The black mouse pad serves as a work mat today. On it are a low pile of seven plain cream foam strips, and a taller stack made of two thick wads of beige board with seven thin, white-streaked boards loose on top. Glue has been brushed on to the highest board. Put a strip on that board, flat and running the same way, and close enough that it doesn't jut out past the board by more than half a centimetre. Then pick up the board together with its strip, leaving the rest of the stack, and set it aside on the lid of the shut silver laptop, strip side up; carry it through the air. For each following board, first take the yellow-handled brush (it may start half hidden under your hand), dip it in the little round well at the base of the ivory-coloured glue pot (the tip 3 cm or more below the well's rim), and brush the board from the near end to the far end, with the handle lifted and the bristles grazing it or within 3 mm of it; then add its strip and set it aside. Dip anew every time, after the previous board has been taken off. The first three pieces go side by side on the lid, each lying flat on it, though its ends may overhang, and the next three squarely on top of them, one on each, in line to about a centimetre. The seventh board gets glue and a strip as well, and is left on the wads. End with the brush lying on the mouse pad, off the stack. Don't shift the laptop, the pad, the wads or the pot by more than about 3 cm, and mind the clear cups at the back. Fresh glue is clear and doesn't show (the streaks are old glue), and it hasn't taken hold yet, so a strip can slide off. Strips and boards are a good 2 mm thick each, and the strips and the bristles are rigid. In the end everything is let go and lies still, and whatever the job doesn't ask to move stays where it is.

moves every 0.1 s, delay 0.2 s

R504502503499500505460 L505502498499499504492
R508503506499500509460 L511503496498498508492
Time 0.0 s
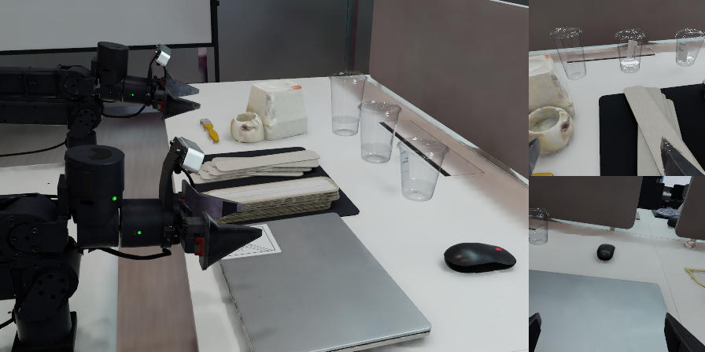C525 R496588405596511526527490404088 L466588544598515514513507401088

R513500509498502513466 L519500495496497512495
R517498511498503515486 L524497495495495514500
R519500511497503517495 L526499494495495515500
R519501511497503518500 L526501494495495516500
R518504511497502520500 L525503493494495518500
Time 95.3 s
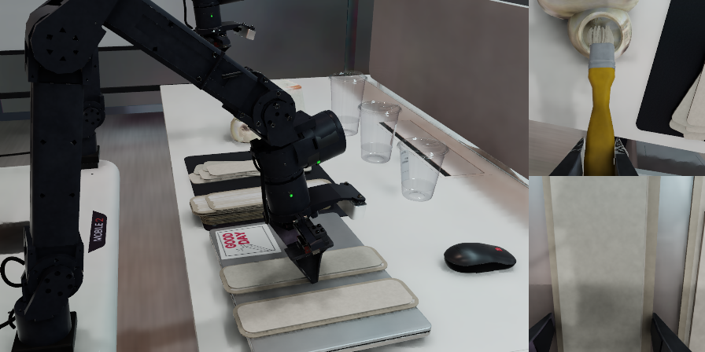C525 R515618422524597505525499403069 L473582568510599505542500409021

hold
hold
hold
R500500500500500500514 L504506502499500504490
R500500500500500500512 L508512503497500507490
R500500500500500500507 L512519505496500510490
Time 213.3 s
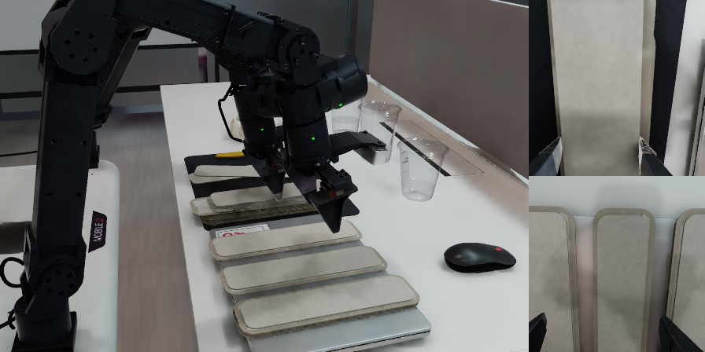C525 R522601428523597506526499404080 L505616482525597507528500404060

hold
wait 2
L500493500
L500485501
L496477509501501497469
L491474518501501494469
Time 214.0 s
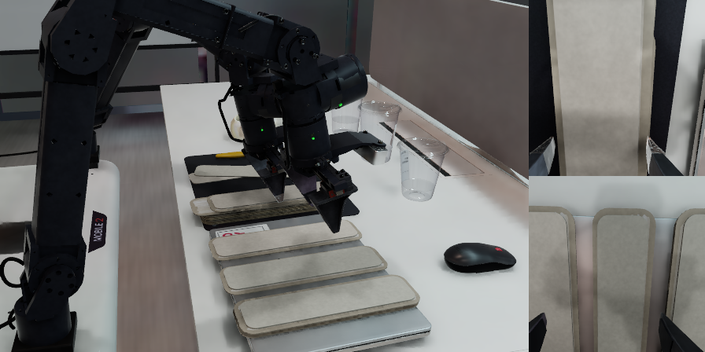C525 R522601428523597506526499404080 L506614482525597507528500404067

L489480527502501491481
L490491531502501489500
R499501508 L490498534502501488500
R498501515 L492497533502501487500
R496503525500499500500 L493495531502502486500
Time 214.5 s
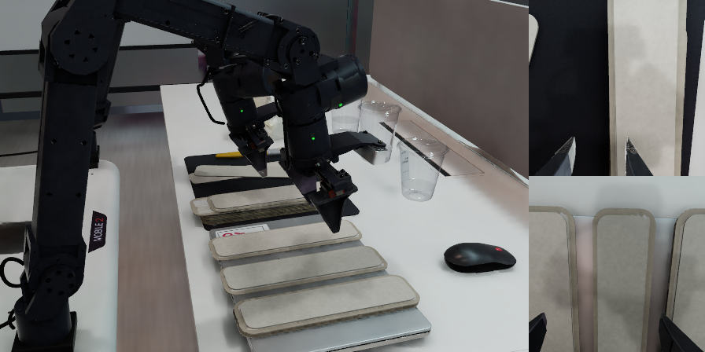C525 R522601428523597506526499403080 L498609494535593511527501404036

R495505531 L492496531502502487500
R494506535 L491497532502502487500
R494505534 L492497532502501487500
R494505533 L492496532502501487500
R494505533 L492496531502502487500
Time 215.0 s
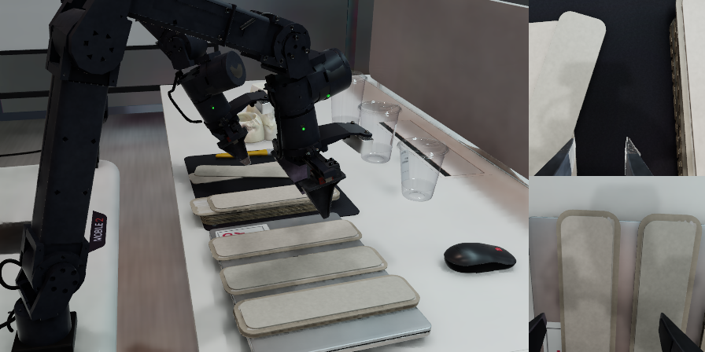C525 R519602444523597507528500404080 L491609510551585514525501403036

R494506533 L492496532502502487500
R494506533 L492496532502502487500
R494506532 L491497531502502487500
R493505532 L491497530502502487500
R493505532500502500500 L491497529502503487500
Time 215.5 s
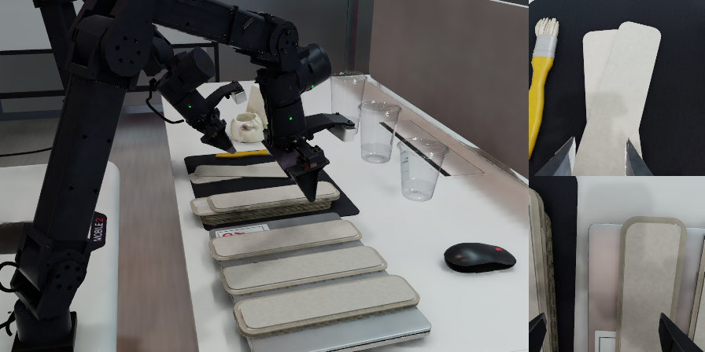C525 R515604461523597507528500404080 L483610526566573517524501403036

R494505530 L492496528502503487500
R497504519 L497495516501503491500
R497504515 L499495512501503493500
R497504515 L498496512500503493500
R496505516 L497498512501502494500
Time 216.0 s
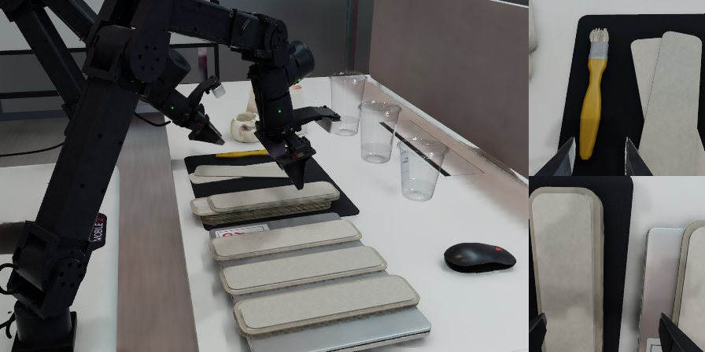C525 R513605473523597508527501404080 L478610538576563518523501403036

R496504513 L499497508501503494500
R498503509 L501496503500502496500
R499503507 L502496499499502497500
R498503506 L503496498
R498503506 L503497498
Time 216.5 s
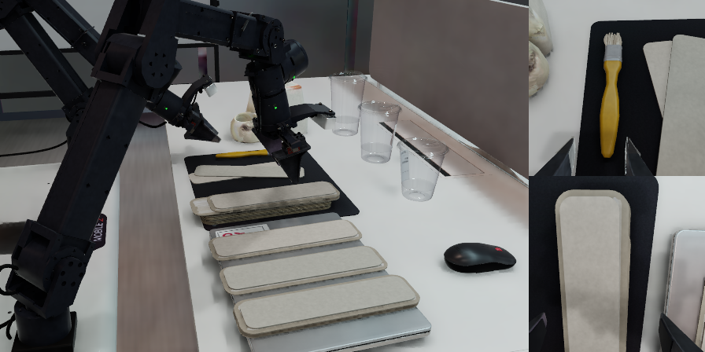C525 R511606480523597508527501404080 L476610543579558519522502402036

R498503506 L503497498
R499504506 L503497498
R499503503 L502498499
R499503500 L501498500
R500502499
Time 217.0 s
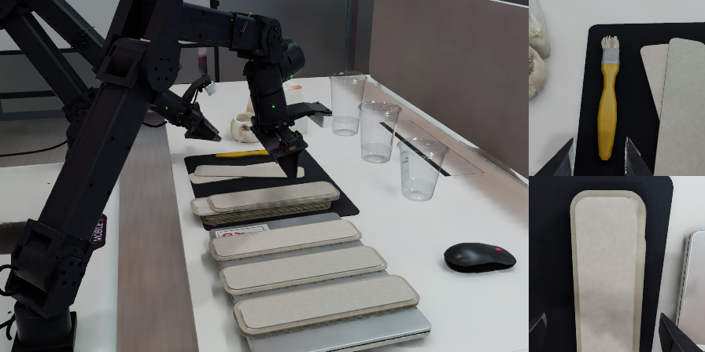C525 R510606483523597507527501404080 L477609542580558518521501402036

hold
R500502499
R500502499
hold
hold
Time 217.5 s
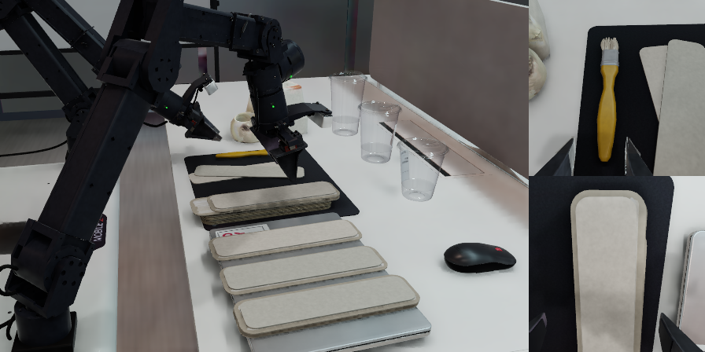C525 R510607483523597506527500404080 L477609542580557517521500402036

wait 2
R497505499 L505505500
R494511498 L509511501
R492513498500499500500 L516515502500502499500
R494508500 L519515502500502498500
R497504501 L516510501500502497500
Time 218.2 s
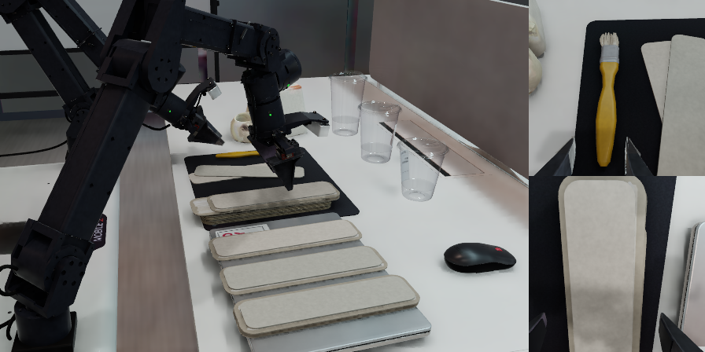C525 R508612482522597504527498404080 L479614543579559517521501402036

R498504501 L513507501500501497500
R498504501 L511507501
R499503501 L509508501
R500500501 L507504500
R500499500 L506502500
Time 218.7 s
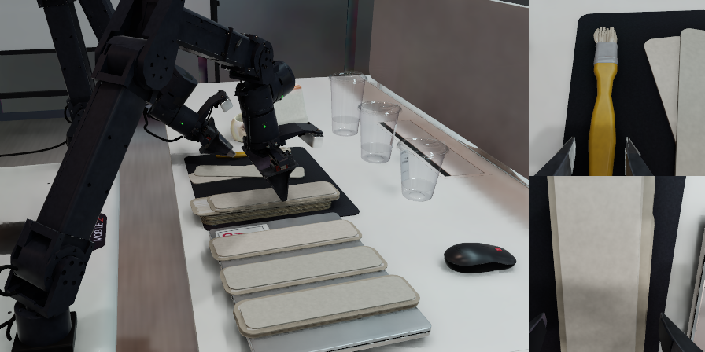C525 R506616481522597504527498404080 L484620544579559516519501402036

R500500500 L505504500
R501501501 L504506500
R501500501 L504505500
R501502501 L502502500
R500503500 L499502500
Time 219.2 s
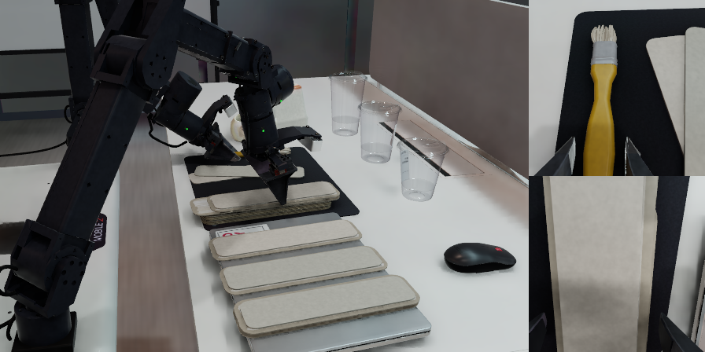C525 R506617482523597505527499404080 L487622544581557516519500402036

L498502500
L498502500
L498502500
L498502500
L498502500
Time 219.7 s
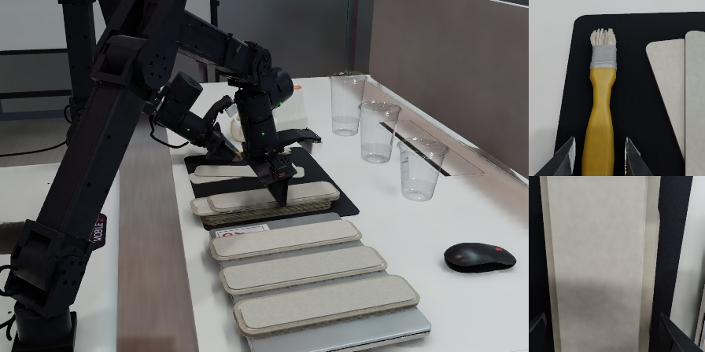C525 R506618481523597505527499404080 L487622544581557516519500402036

L498502500
L498502500
L499502500
hold
L499502500
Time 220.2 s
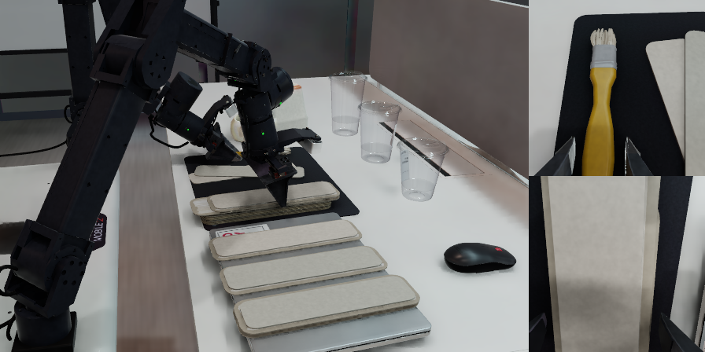C525 R506618482523597506527499404080 L487622544581557516519500402036

hold
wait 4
R500500500500499500482 L499501500500501501464
R500500500500499500482 L499501500500501501464
R500500500500500500491 L498502501501500501478
R500500500500500500495 L498502502501499501479
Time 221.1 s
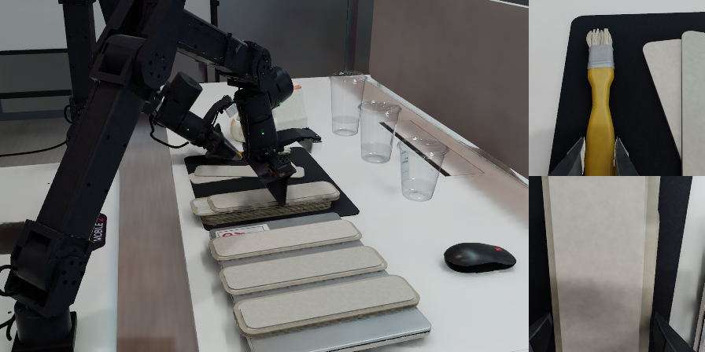C525 R506618482523597506527499404069 L487622544581557514518500402021

R500500500500500500495 L499501501500499501479
R500500500500500500495 L499501501
R500500500500500500505 L499502501
L499502501
L498498501
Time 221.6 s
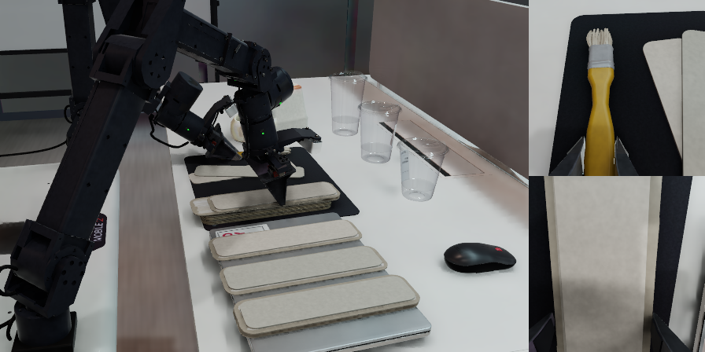C525 R506618482523597506527499404069 L487622544581557514518500402021

L497496501
L496491500
L498486499
L501486498500501497490
L505484497499501495490
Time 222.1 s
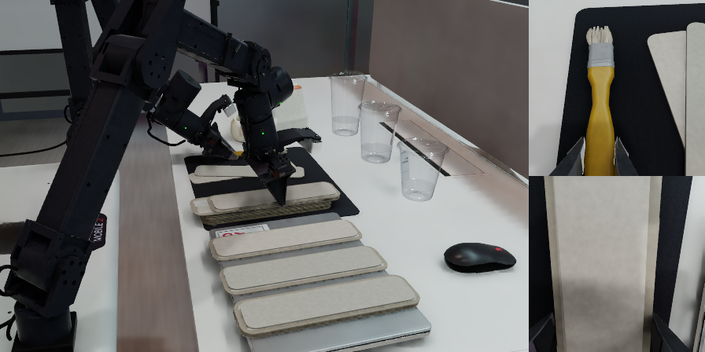C525 R506618482523597506527499404069 L484621545578561516519502402021

L507482497499501494490
L507480498499501494490
L508480497499501494490
L508479497499501494490
L508480497499501494490
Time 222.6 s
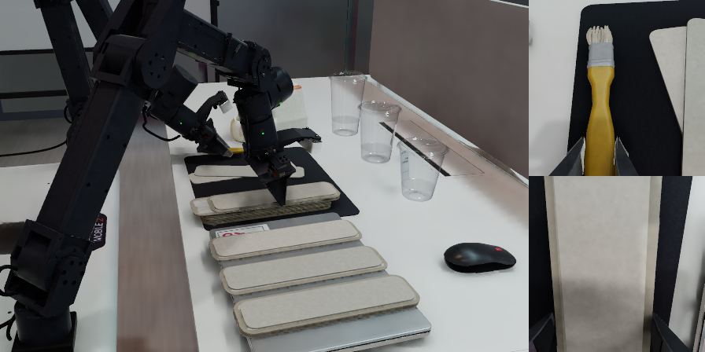C525 R506618482523597506527499404069 L482619545577562517519503402021

L509483497499501494490
L510485497499501493490
L511485497498501493490
L512485497498501493490
L512485497499501493490
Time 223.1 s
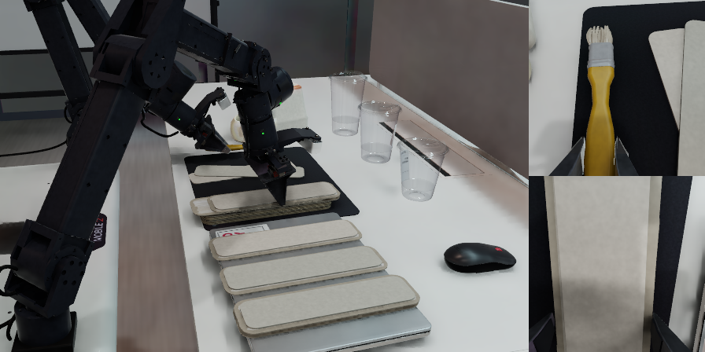C525 R506618482523597506527499404069 L481618545576562517519503402021

L512485497499501493490
L509488498499501494490
L506492498499501496490
L503496498
L502498499
hold
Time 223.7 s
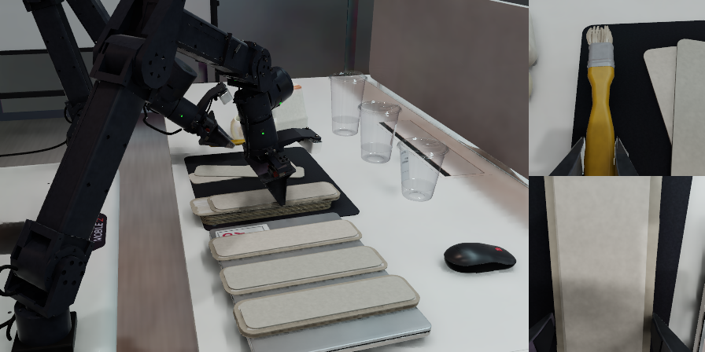C525 R506618482523597506527499404069 L484615544580558516519501402021

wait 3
R500496500
R500492500
R501483499
R501476498
R502471491
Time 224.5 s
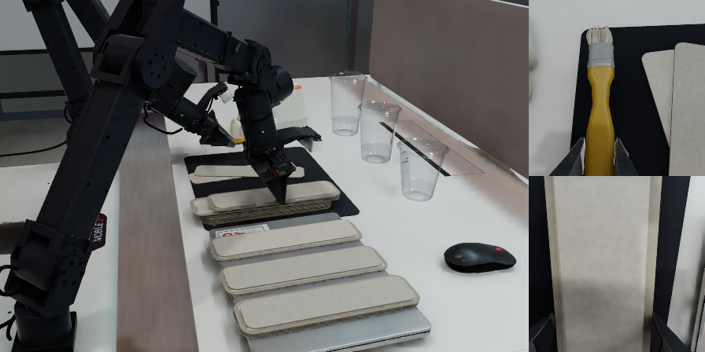C525 R506615482523597506527499404069 L484614544580557516519501402021

R503471485
R502482489
R500493495
R498500499
R498500501
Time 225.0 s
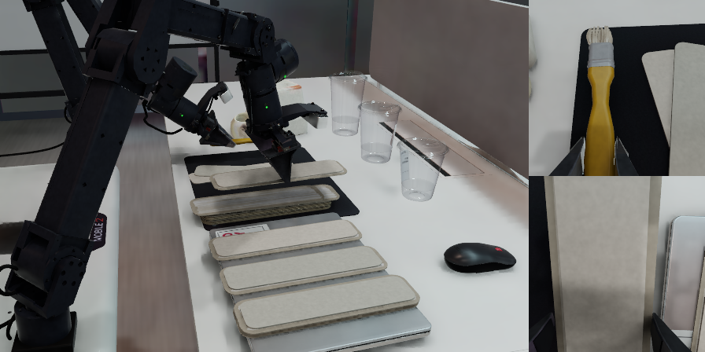C525 R508605478524597506526499404069 L484614544580557516519501402021

R498500501
R498500501
R498500501
hold
hold
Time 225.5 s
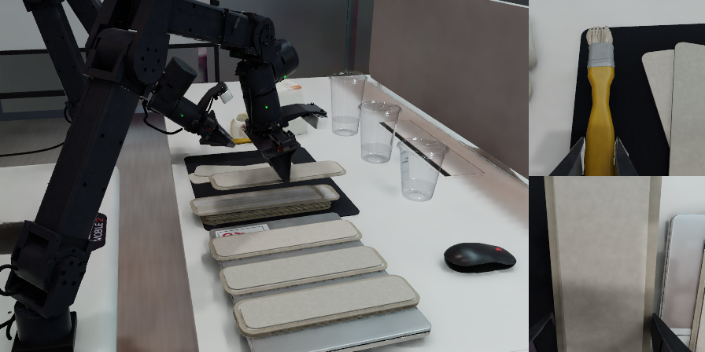C525 R507605478524597506527499404069 L484614544580557516519501402021

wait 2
R501501492 L496494501499499503490
R502501484 L492487502498498506490
R504501472 L486481504496497513490
R507501466 L480481506495495519490
R507502463 L477480509495494522490
R507502464501501499500 L475482510495494523490
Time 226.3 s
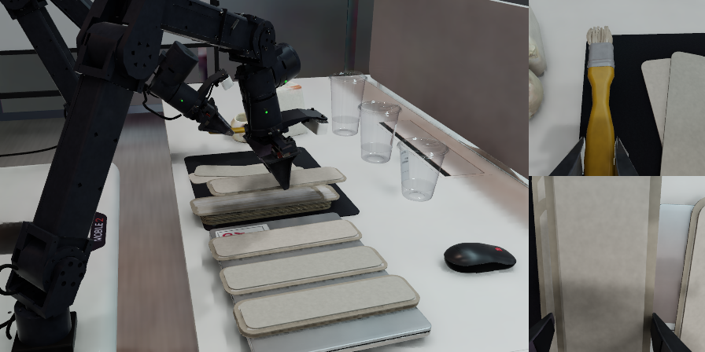C525 R508606468522597505527499404069 L483604545574565516522499402021

R505502465 L477482513494495523490
R506502465 L479481514494495523490
R506503464 L482482516494495523490
R506503464500500499500 L483483518494495523490
R506503464 L484484521494495523490
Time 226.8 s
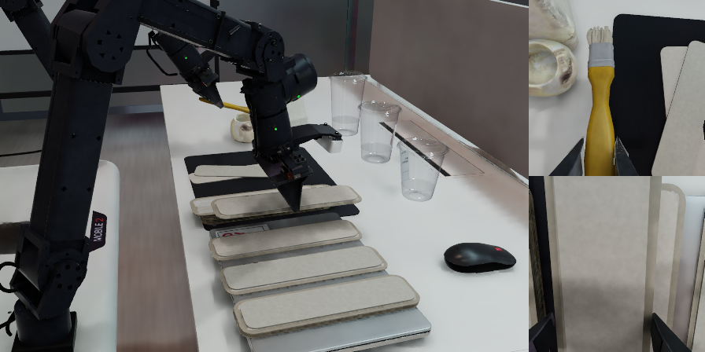C525 R511607450523597505525499403069 L477592552550586514532498405021

R506503464 L486484522494496523490
R505504464501500499500 L488487521494496521490
R505504465 L489489519494497519490
R504503479 L489495510495498514490
R503507483500500500500 L490497506496499511490
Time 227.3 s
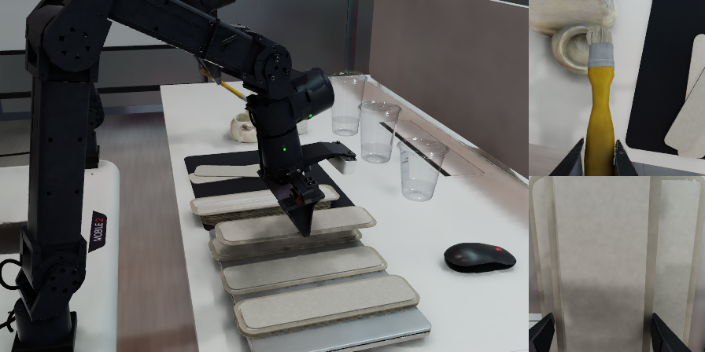C525 R514608432523597505524500403069 L475583564522597509541500409021

R502510484 L492497505497499509490
R503510481 L493496507498499508490
R503506489 L492498503498500507490
R502507494 L492500500499500505490
R501510496 L492501499499500504490
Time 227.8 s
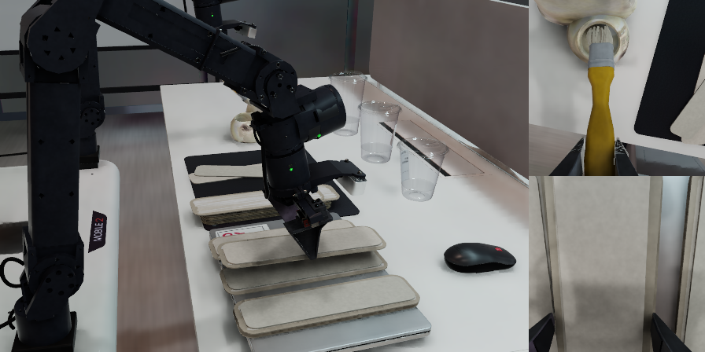C525 R515611424523597505524499403069 L474581568512599506543500410021

R501511495 L493501499499500503490
R502509495 L493501499
R502506497 L493501498
R501508499 L495500499
R500510499 L497500499
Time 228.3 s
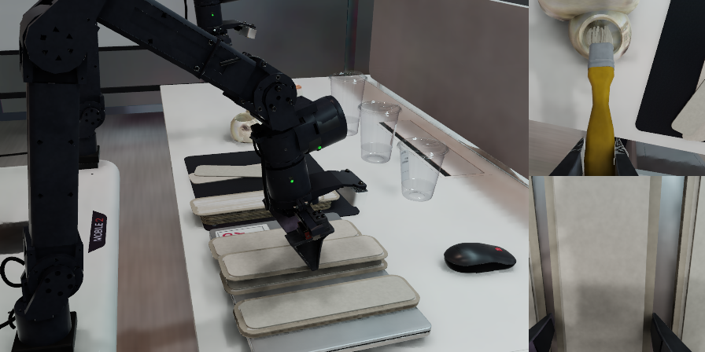C525 R515614423523597505524499403069 L473581567510599505543500409021

R500511499
R501509499
R501507499
R500505499
R500504500
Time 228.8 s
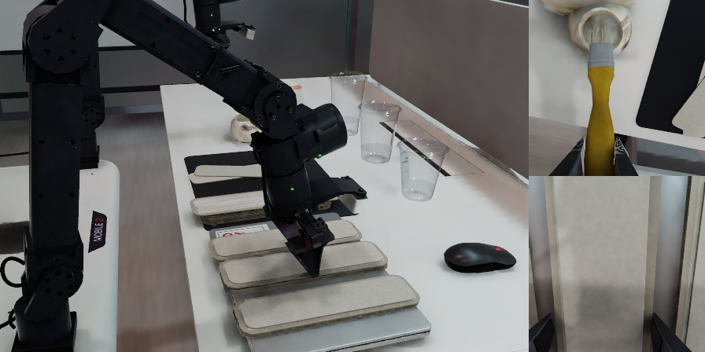C525 R515616422524597505525499403069 L473581567509599505542500409021

R500504500
R500504500
R500503499
R499502499
R500502500
hold
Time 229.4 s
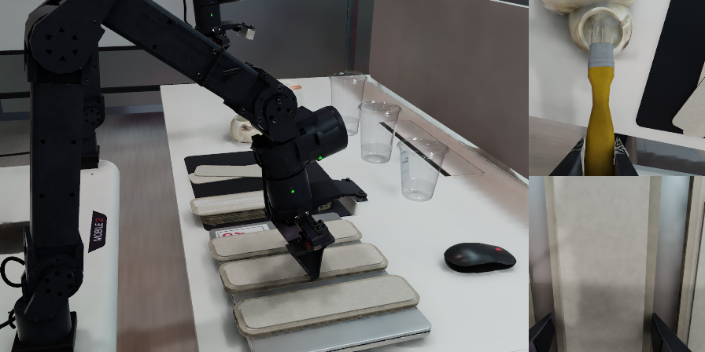C525 R515617422523597506524500403069 L472581567509599505542500409021

hold
hold
hold
R499500500500500500514 L504506502499500503490
R499500500500500500512 L507513504498500506490
R499500499500500500507 L511521505496500510490
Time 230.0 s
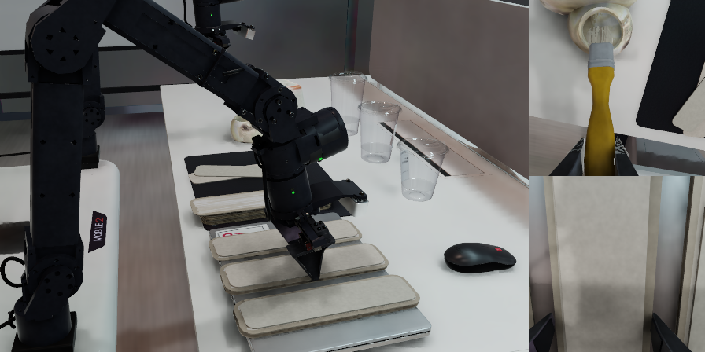C525 R515617422523597506525500403073 L473582567508600504543500409021

L512523505495500511490
R500494500 L510520504495500510490
R501488500 L507516502496500508490
R503478502 L505512502497500506490
R504471503 L504510501497500506490
